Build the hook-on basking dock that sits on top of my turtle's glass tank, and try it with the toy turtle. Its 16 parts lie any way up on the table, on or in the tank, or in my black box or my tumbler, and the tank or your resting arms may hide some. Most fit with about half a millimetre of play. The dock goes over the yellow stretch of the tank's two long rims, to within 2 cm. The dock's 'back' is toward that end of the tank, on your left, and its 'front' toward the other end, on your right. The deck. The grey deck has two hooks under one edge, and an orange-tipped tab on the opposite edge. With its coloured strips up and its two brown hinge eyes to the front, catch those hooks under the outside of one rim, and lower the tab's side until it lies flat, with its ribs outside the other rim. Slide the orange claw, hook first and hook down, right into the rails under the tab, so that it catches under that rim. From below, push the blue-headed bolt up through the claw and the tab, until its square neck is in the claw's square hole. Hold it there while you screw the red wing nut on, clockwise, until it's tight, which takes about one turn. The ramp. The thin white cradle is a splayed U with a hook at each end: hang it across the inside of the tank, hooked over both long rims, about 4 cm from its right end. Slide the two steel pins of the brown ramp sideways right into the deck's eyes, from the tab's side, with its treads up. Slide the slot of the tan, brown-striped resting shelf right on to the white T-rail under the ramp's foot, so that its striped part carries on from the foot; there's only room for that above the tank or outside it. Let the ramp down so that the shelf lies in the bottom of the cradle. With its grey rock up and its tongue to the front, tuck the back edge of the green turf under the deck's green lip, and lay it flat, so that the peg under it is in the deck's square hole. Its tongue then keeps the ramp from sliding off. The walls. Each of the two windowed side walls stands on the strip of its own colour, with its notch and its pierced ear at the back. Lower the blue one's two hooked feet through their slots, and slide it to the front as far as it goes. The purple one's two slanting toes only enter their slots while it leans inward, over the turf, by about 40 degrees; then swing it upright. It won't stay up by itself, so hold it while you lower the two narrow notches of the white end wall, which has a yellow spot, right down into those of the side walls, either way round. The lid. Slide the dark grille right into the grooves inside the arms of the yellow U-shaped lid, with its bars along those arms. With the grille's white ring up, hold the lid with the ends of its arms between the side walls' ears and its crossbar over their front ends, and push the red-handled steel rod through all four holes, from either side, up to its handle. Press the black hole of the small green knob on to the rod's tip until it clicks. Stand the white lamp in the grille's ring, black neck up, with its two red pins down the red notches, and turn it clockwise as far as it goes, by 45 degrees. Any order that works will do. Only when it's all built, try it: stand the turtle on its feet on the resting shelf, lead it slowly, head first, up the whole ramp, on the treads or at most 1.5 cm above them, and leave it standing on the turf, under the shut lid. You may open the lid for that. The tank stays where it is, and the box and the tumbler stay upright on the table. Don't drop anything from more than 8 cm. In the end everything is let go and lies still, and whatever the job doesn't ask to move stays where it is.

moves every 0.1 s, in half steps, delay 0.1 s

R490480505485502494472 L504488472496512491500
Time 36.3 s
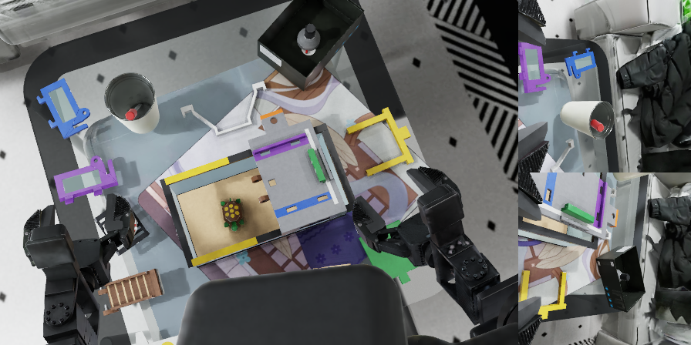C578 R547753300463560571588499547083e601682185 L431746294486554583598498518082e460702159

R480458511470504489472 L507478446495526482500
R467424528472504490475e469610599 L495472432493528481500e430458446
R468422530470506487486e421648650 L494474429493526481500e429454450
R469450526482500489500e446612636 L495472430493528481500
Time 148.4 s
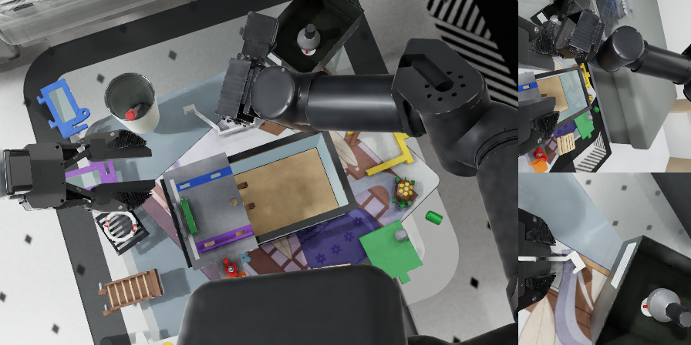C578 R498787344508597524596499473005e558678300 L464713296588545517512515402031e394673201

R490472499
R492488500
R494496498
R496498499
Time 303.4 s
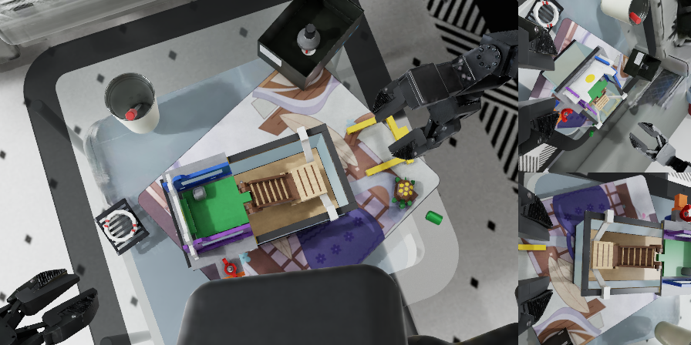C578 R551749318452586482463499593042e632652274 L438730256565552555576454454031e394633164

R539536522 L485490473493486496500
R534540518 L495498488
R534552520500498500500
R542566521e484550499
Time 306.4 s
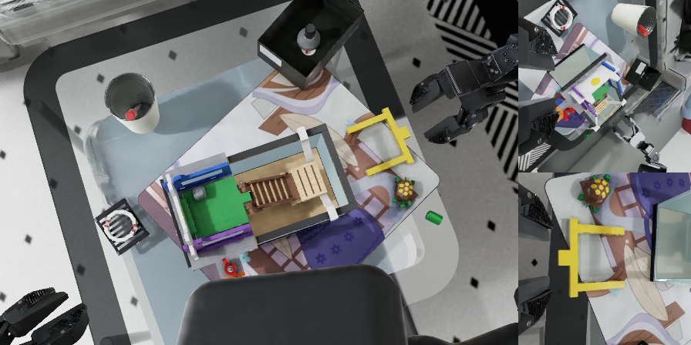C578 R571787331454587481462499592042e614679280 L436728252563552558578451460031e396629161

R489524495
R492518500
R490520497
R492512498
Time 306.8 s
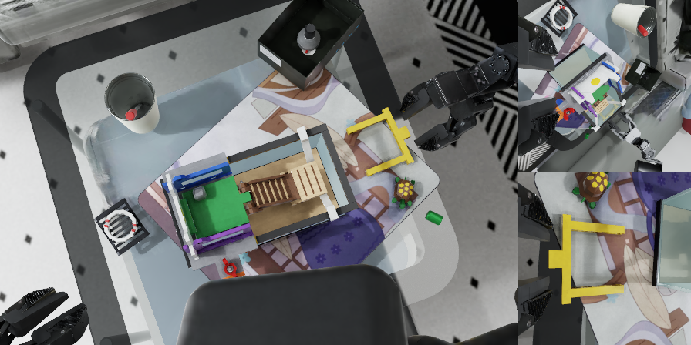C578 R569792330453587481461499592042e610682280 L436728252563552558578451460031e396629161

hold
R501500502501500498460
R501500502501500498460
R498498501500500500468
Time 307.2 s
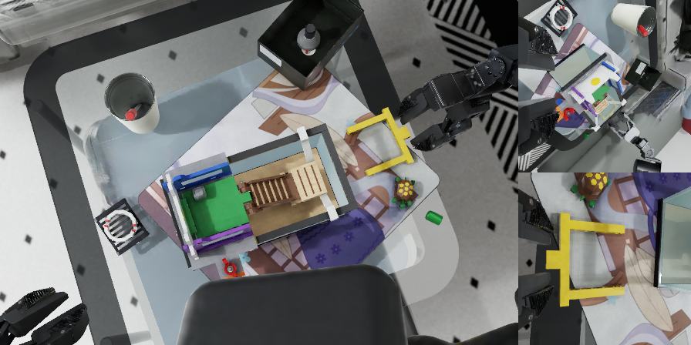C578 R569792330454587481462500592021e610683280 L436728252563552558578451460031e396629161

R498498499500500500480
R498498501500500500480
R498500499499500502480
R500482500
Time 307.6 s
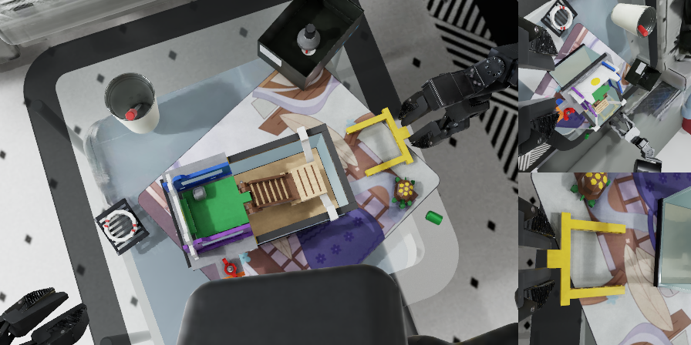C578 R569792330454587481461500592021e611682280 L436728252563552558578451460031e396629161

R499464502
R498456501
R493458496
R495474496
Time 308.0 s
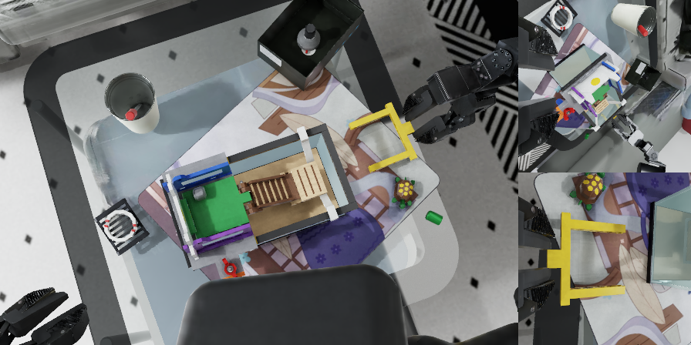C578 R569784331454587481462500592021e615678279 L436728252563552558578451460031e396629161

R497492497
R495500496
R497500497
R497500497
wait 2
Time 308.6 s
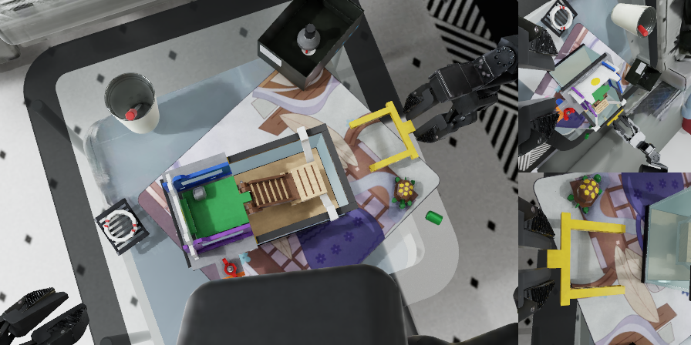C578 R569783330454587481461500592021e617677278 L436728252563552558578451460031e396629161

hold
hold
hold
R490472497504502501490 L499516510495492503481
R479444494 L499532518490484507481
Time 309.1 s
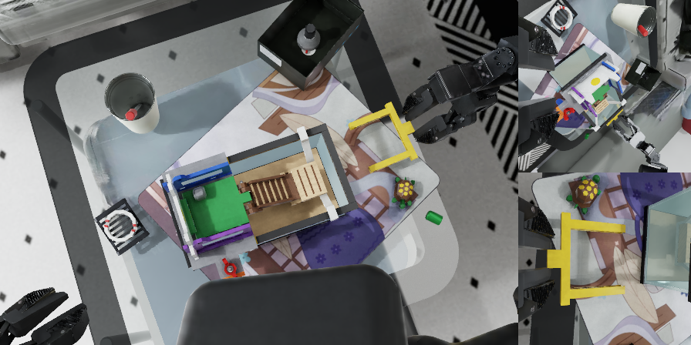C578 R569782330453587482463499593022e619675278 L435730254560554559580452463027e396629161

R470430489506498502490 L508538517487484509486
R472452490505496504490 L507524510492490506495
R476454489503498503490 L507524510493490504500
R476444489504500501490 L504536516490484507500
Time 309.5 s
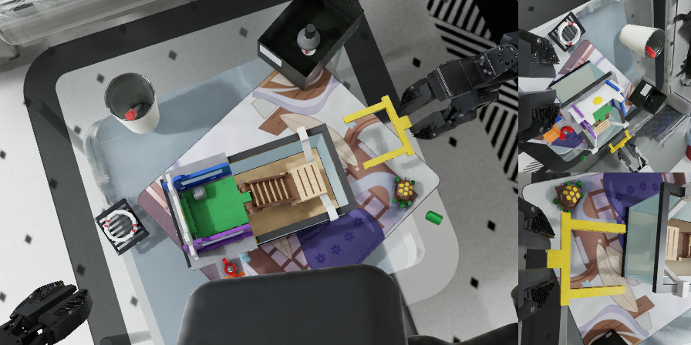C578 R564770329452587485463496593022e626666275 L434737257550562561586455476014e395631163

R472430490506498502490 L510540517487482509500
R478452491 L509526511490490505500
R478454491503498503490 L509524511493490504500
R476442491506500502490 L501532517491484510500
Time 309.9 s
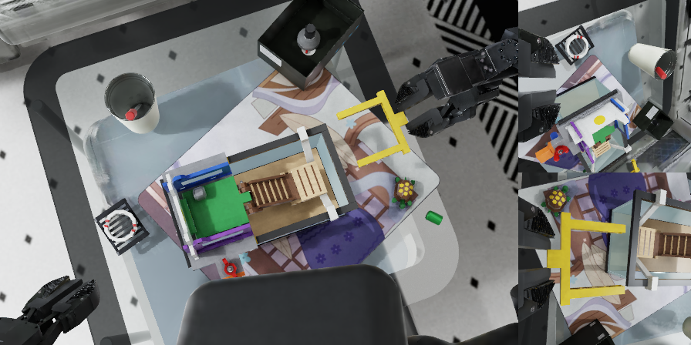C578 R560759327452587487463493593022e630658274 L434744260539569561590459489014e392635167

R473430492508498502490 L509536519489484509500
R478452491 L509524513493490504500
R475454493504500501490 L509526513493490504500
R469444491506500502490 L501536517491484510500
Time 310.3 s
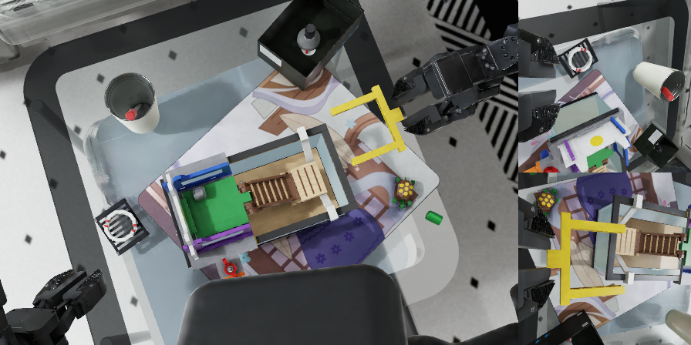C578 R556748325451587490463490592022e633650272 L435750263528575559593464502014e390640172

R463432491507498504490 L506538521491482510500
R475454493 L507526512493488504500
R464468489506498502490 L507526512493488504500
R447472482508500502490 L499536516493482510500
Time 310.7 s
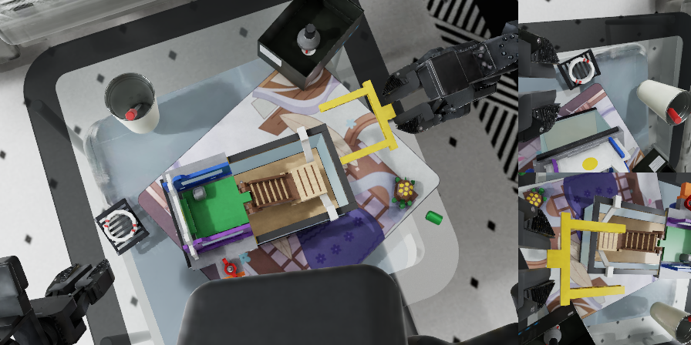C578 R550739324450586494463486592022e634645271 L434757267516580557594471515014e389647179

R431464478507498504490 L507540519493482510500
R454476485 L508528509494488505500
R450488485506498502490 L507526512494488505500
R440496483506500502490 L499536516493482510500
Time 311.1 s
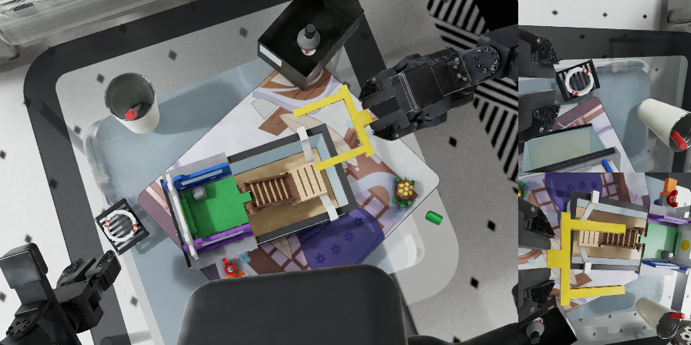C578 R540735321449586497464482591022e633647273 L434764270504584555594478528014e388655187

R424494474505498504490 L506540521493482510500
R450494485 L507528510494488505500
R449494483505500504490e484546506 L507528512494488505500
R440498483508500502490e477562508 L499534516495482511500
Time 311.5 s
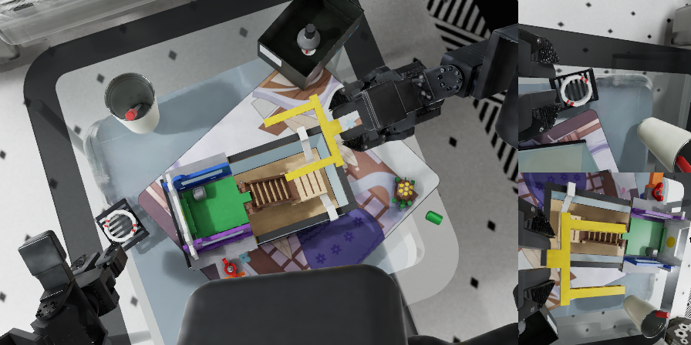C578 R528734318448586501464477591022e630655275 L434771273492586550591485539014e390663195

R424498467 L506538523495482511500e525562536
R450498479504498501490 L506526514496488505500e520544518
R449496481505500504490 L504526516496486505500
R440498483506500502490 L499534518495482511500
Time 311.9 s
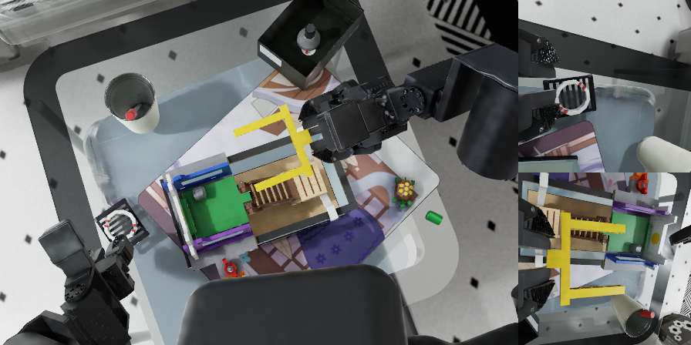C578 R517735313447585504465474590022e624666277 L434777276480587545586493550014e394673202

R429496473503498503490 L505536524495482511500
R449496481 L504526516496486507500
R459498484504498501490 L504510509
R462498489 L501500504
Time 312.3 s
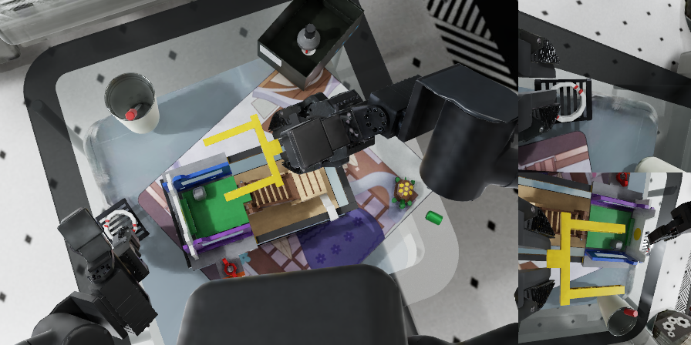C578 R506734309447584506465472589022e617674280 L435783279472587540581499558014e398679208

R463498485504498501490 L499498504
R471498492 L499498504
R476498491 L499498504
R479496494 L499498504
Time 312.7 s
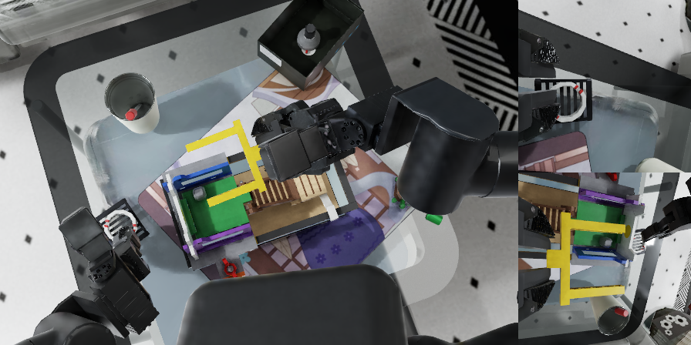C578 R500734307446584507464470589022e612678283 L435783279471587540581500558014e398680208

R483498495 L499498504
R484498497502500501490
R484498497
R484498497
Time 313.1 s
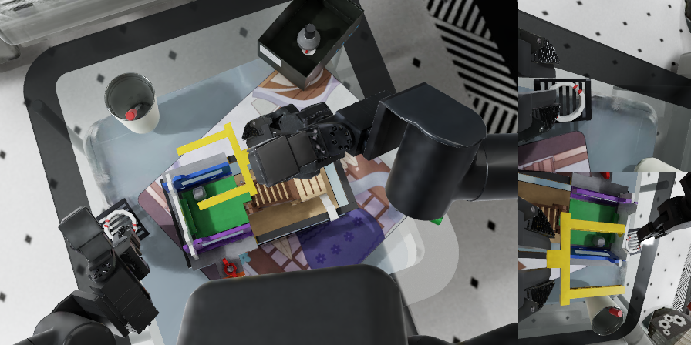C578 R497734306446584507464470589022e609680284 L435782279471587540581499559014e398680208

R488498499504500501490
R496498501
hold
hold
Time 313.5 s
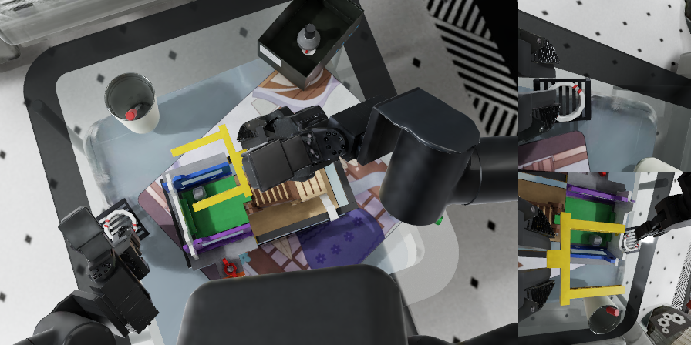C578 R495734305446584508465469588022e607681284 L435782279471587541581499559014e399680208

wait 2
L493518508
L487538517
L488534513
L494524507
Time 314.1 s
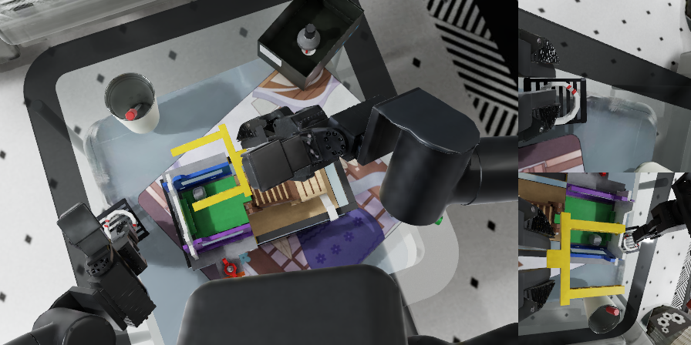C578 R495734305446584508465468588022e607681284 L433787282471587541581499559014e400681210

L496522507
L496522507
L499512504
L502504499
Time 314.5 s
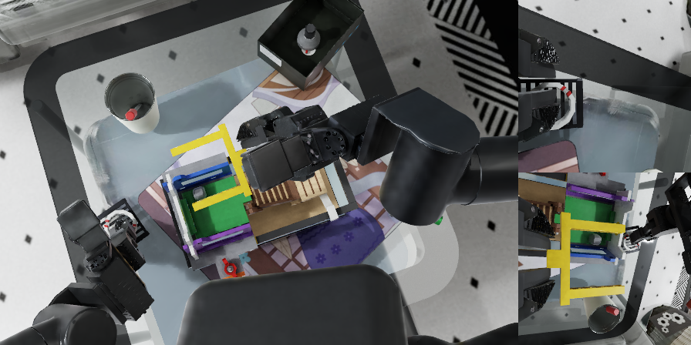C578 R495734305446584508465468588022e607681284 L432791283471587541581499559014e401683211

L502502499501502498486
L502502499500502500486
L499502496498500499492
L501502496498500499494
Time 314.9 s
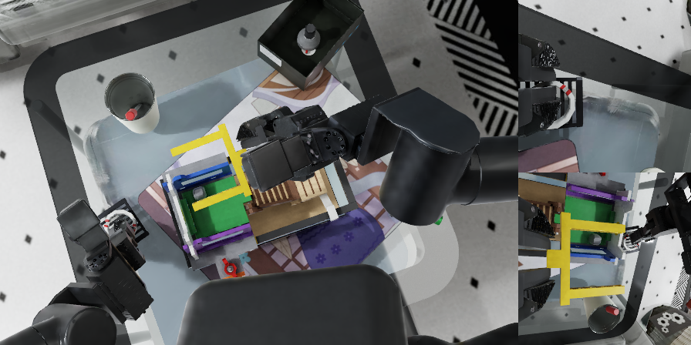C578 R495734305446584508465468588022e607681284 L432791284472587541581499558007e401683211

L501502496500500500494
L501502496500500500494
L501484496
L501466496
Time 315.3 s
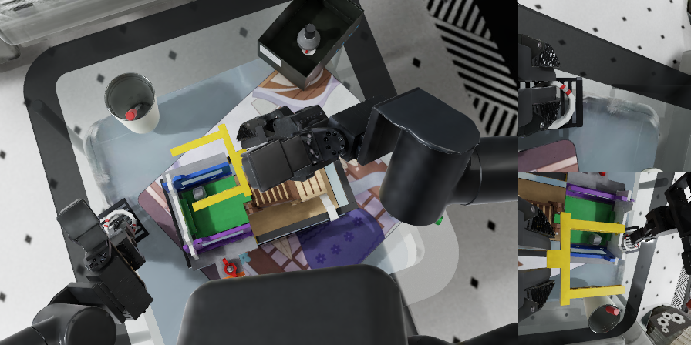C578 R495734305446584508465468588022e607681284 L432790283472587541581499558007e400682211

L500456500
L499456502
L500474500
L502490501
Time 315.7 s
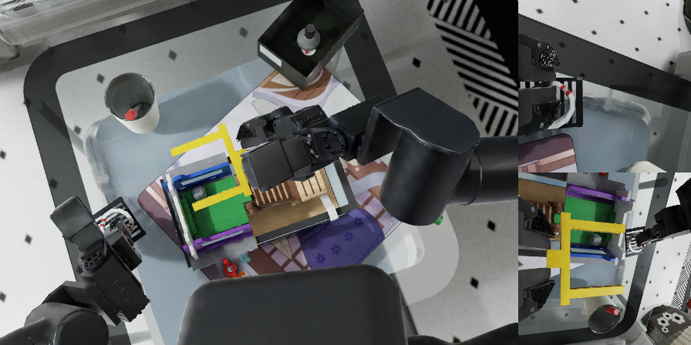C578 R495734305446584508465468588022e607681284 L432782283472587541581499558007e398679209

hold
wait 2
R481498488499500504490 L506470500503506503494
R461496476500502508490 L511440499508510507494
R456496466501502511490 L513432500513510506494
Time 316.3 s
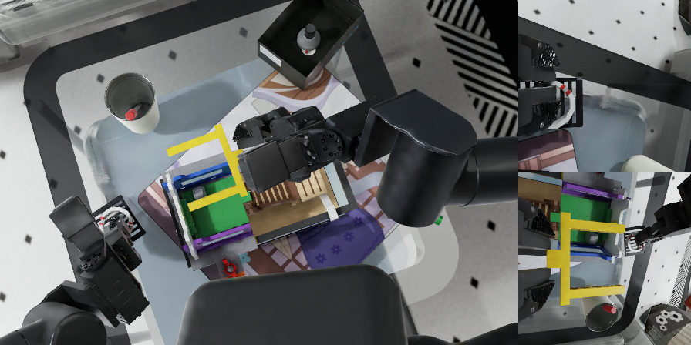C578 R491733304443582509467467588022e606682284 L433776284471585545583499556007e396677208

R476500476 L513434498511510505494
R495504488 L513432498511510505494
R502504499 L515430500511510505494
L514432496510510507494
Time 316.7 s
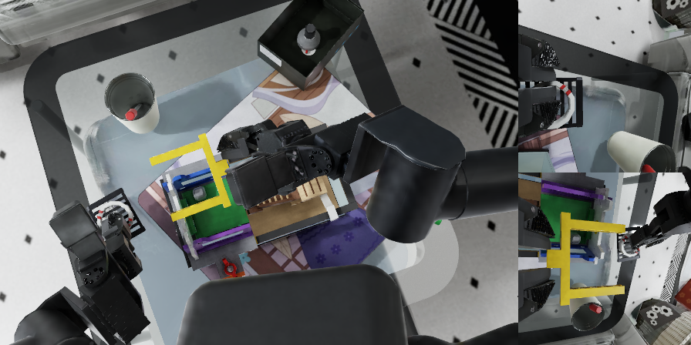C578 R488733301441580510468466588022e603685284 L435762284471580553587498550007e393672203

L513430498512512508494e490482470
L513434498511512505494e491482468
L511432499511510505494
L513428500511510505494
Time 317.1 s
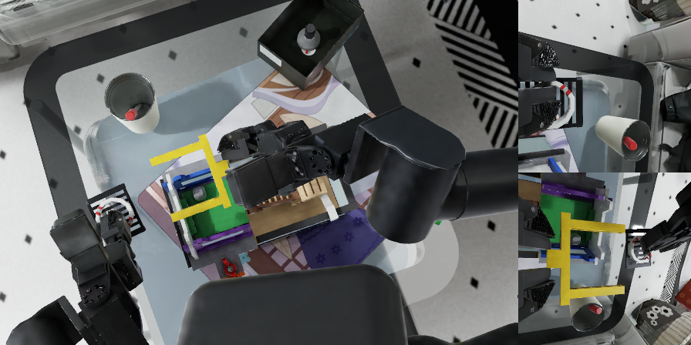C578 R488733301441580509468466588022e603685283 L438748283472574562591499542007e391667199

L512430501511510505494
L515438504511508505494
L517450505509506505494
L517460505508506502494
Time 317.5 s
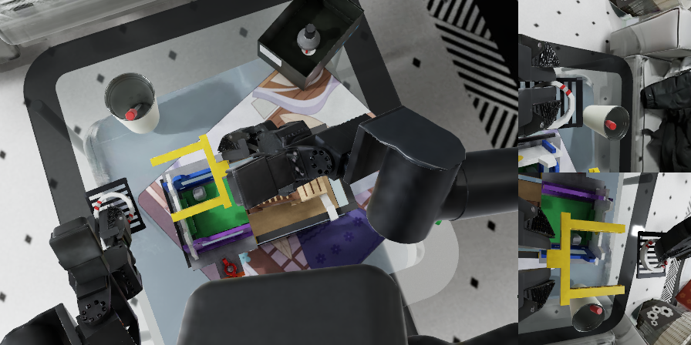C578 R488733301441580509468466588022e603685283 L441735284474568568593499537007e390664196

L513466504506504502494
L508478502
L513490506
L515498506
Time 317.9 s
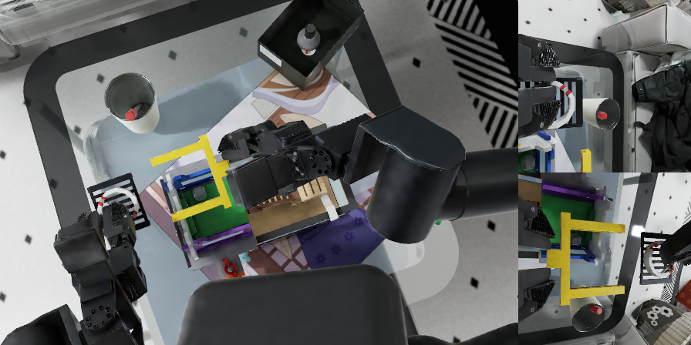C578 R488733301441580509468466588022e603685283 L443731284474566570594499535007e390664197

L519500508
L515500506e507520504
L515500506e508520502
L513500504502500501494
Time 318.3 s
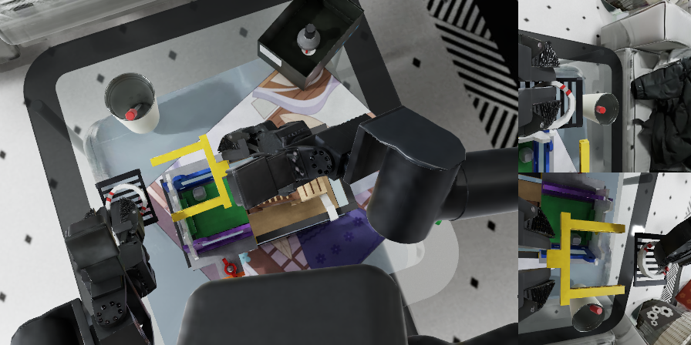C578 R488733301441580509468466588022e603685283 L447730286474566571594499535007e391667199

L512500503
L508502500
hold
hold
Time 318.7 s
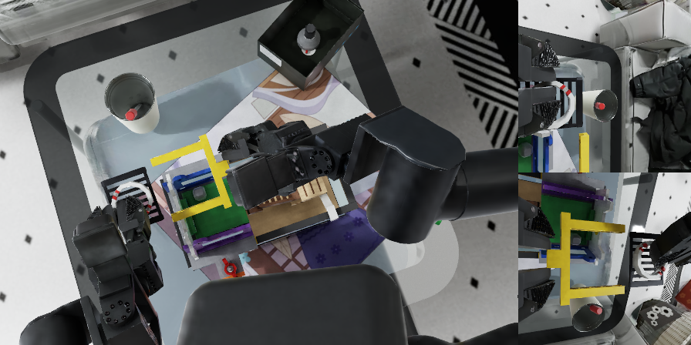C578 R488733301441580509468466588022e603685283 L448730286474565571594499535007e392669200

hold
L508500500499500502494
L514498502501498504494
L513498504
L512502501
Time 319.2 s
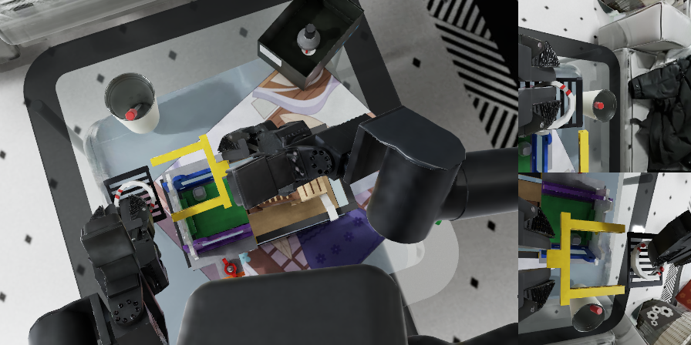C578 R488733301441580509468466588022e603685283 L450730287472564571593501536007e393671202

L510502501
L512502503
L512502503
L512502503
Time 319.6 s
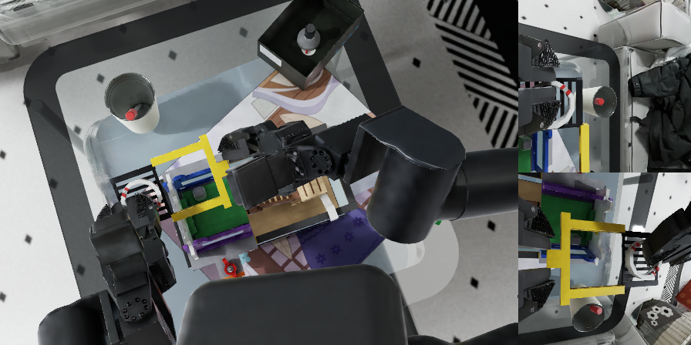C578 R488733301441580509468466588022e603685283 L452730287472564571593501536007e394673204

L512500503e510518501
L508500502e507514496
hold
hold
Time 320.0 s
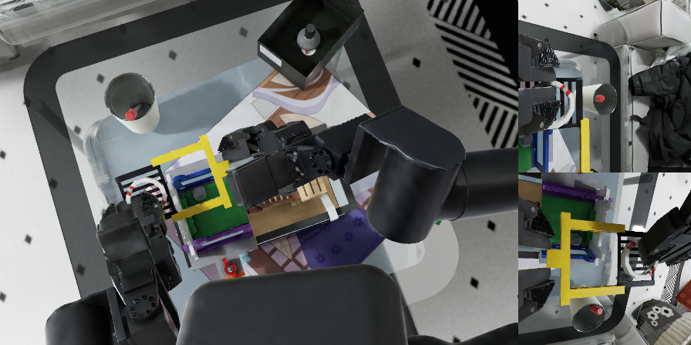C578 R488733301441580509468466588022e603685283 L453730287472564571593501536007e395675204

hold
L512500503
L522500509
L530502511
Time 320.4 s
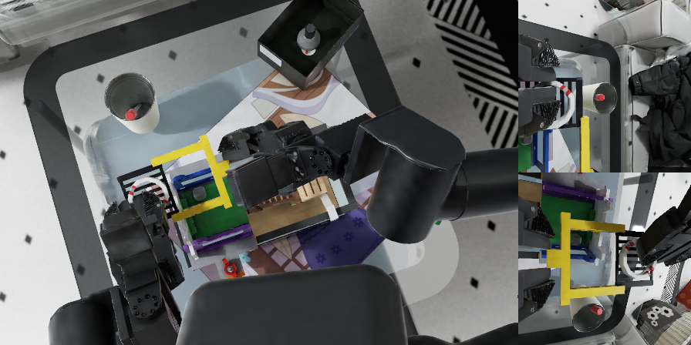C578 R488734301442581510468466588022e603685283 L455730288471564571593502536007e397678205

L536500513
L532500511
L528500510e555572456
L526500510e565576450
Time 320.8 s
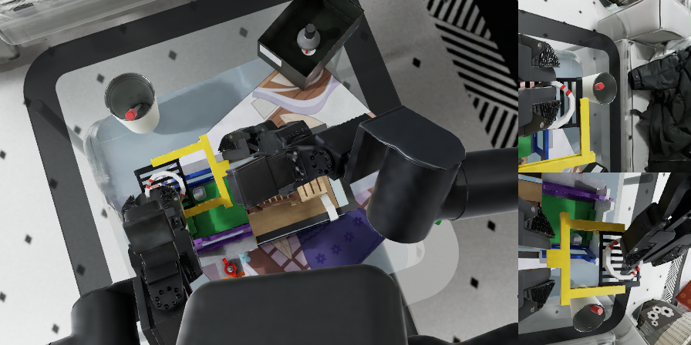C578 R488733301441580510468466588022e603685283 L461730291472564572594502535007e403686205

L529502508
L518502503
L513502504e537532482
L515502504e544536479
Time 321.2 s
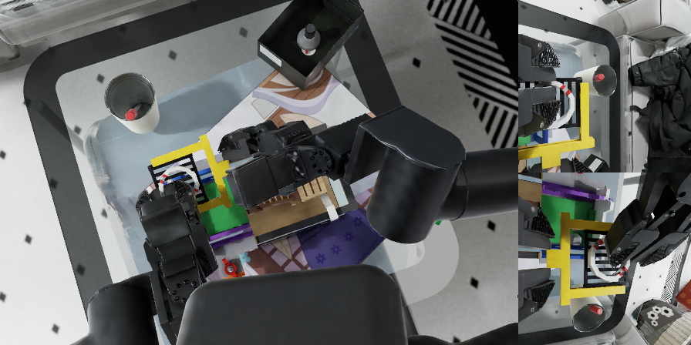C578 R488733301441580510468466588022e603685283 L465730292472564571594502535007e412695200

L519502506
L512502503
L510500503e526518491
L512500503e532522489
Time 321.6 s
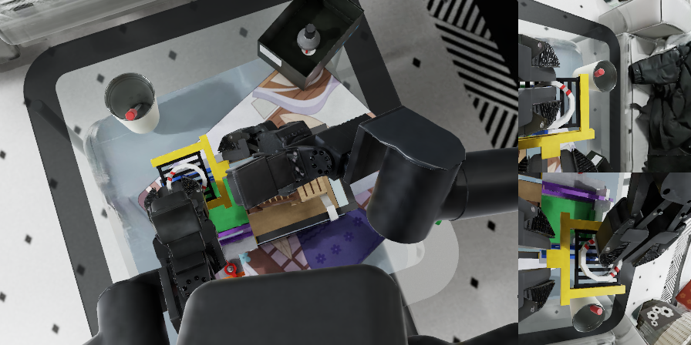C578 R488733301441580510468466588022e603685283 L468730293472564571593502536007e417700198

L515502504
L515502504
L510502503
L506502502e522512490
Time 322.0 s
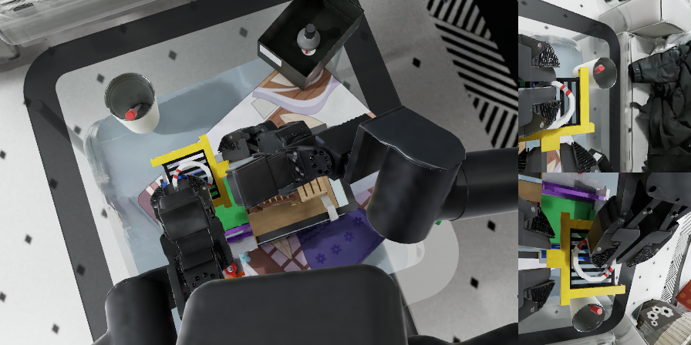C578 R488733301441580510468466588022e603685283 L470730294472564571593501536007e422703197

L504500499e518510489
L502500499
hold
hold
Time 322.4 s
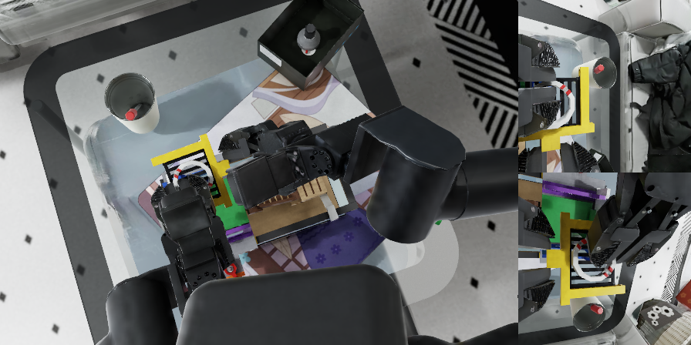C578 R488733301441580510468466588022e603685283 L470730294472564571593501536007e424703196

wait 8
L502500499500500500514
L502500499500500500514
L502500501500500500512
L498502499499498502505
R503502503 L496502499
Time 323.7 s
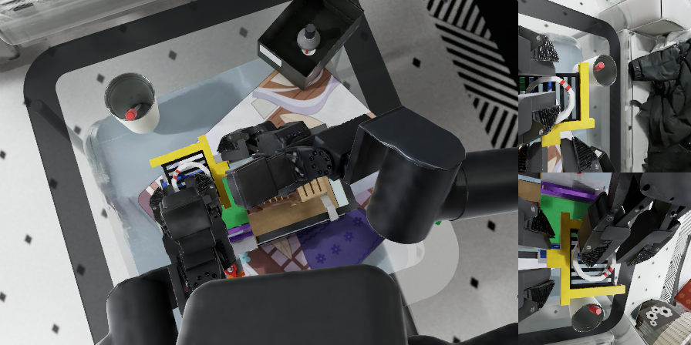C578 R488733300441580509467466588022e603685283 L471730294473565571594500535019e424704196

R503500503 L496502499
L494504500
L494504500
L494502500
L494502500
L494502500
L494502500
L494502500
L496502499
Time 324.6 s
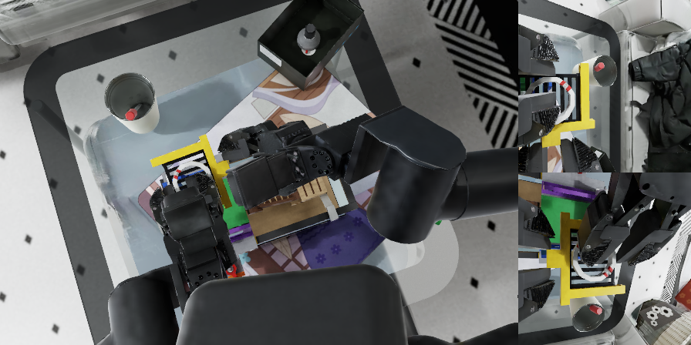C578 R488733301441580509468466588022e603685283 L471730294472564571593501536020e424704196

hold
hold
hold
L503488484
L510474467
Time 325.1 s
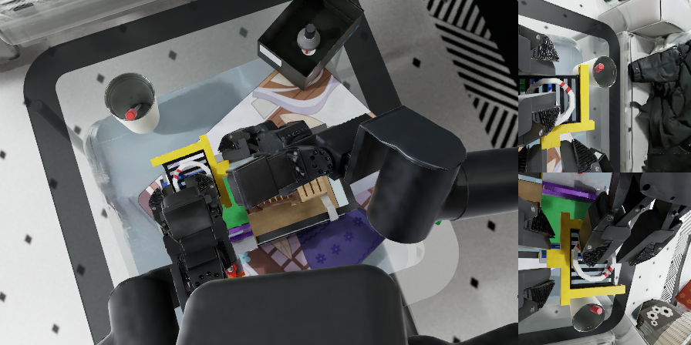C578 R488733301441580509468466588022e603685283 L471730293471564571593502536020e427705193

L514464460
L512464460
R510510493487502494490 L483482458500512487500
R522518483474504488490 L457502456498526479500
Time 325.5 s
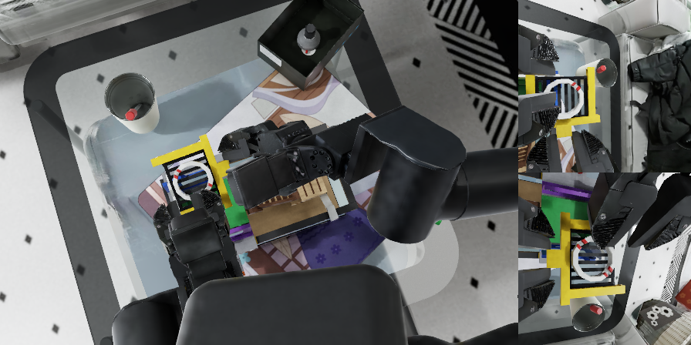C578 R489734299443582506467470590022e603685284 L474724285479566573595497531020e430702180

R525522486472504488490 L429506452499526483500e363378399
R524524488472504488490 L432504453501528484500e367338405
R519536493482504491490 L434508449499528483500
R508542500491504495490 L434510447498528485500
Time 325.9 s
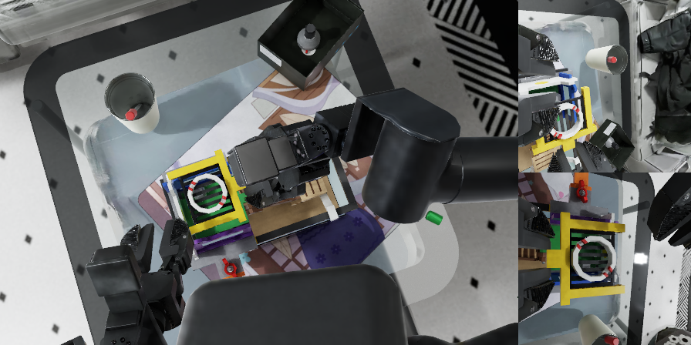C578 R494739296450586492468490594022e602686284 L462724276506566575598481510020e410677163

R503530497 L440512447498530485500
R501512496 L440514443497536480500e547398395
R499502498 L423514436497536480500e565422398
L409514434499532483500e553438426
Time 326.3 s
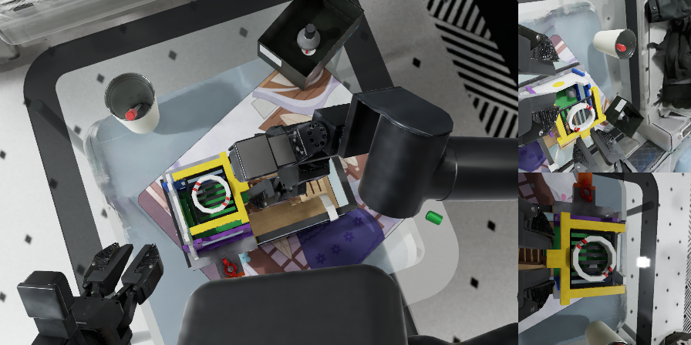C578 R495743296451586491468492595022e602686283 L455726267532563571594467487020e405653151

L433510458498516491500e527464464
L446510472500512494500
L465502471501520488500
L455506474501516490500
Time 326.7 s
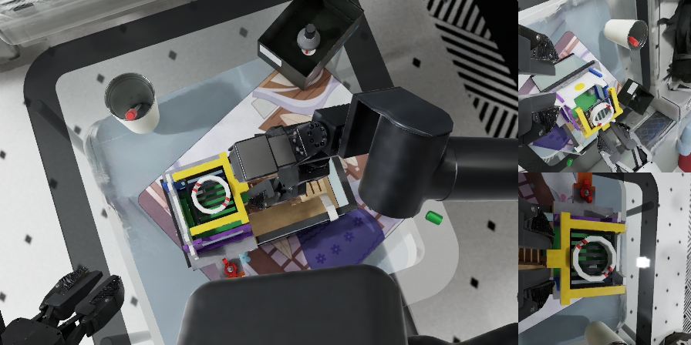C578 R495743296451586491468492595022e602686283 L445727259548559565587458473020e410647144

L474502488502508494500
L478502491501506496500
L482500489502510494500
L478502489501510496500
